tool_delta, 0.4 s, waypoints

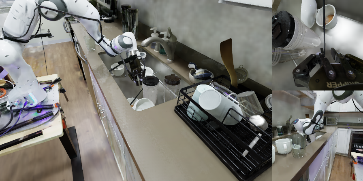R 20 580 799, 22 74 -63, -79 52 33, 30. Camera 499, 0 62 78, 100 0 0

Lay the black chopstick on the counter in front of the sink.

R499499541501499501501
